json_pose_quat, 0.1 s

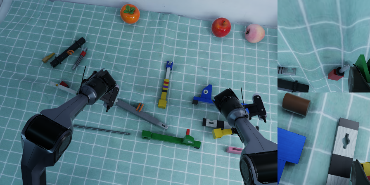R 355 -307 52, -3 -51 -86, -96 -21 16, 20. L 395 269 56, 16 47 -87, -98 20 -7, 24. Camera -5 3 1022, 41 6 -91, 15 -99 0
{"right": {"position": [0.355, -0.307, 0.052], "rotation": [0.218, 0.764, -0.589, 0.149], "gripper": 0.020}, "left": {"position": [0.395, 0.269, 0.056], "rotation": [0.220, -0.617, 0.744, 0.133], "gripper": 0.024}}

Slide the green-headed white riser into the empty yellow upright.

{"right": {"position": [0.393, -0.303, 0.084], "rotation": [0.185, 0.845, -0.445, 0.230], "gripper": 0.000}, "left": {"position": [0.440, 0.283, 0.101], "rotation": [0.337, -0.510, 0.789, 0.053], "gripper": 0.000}}
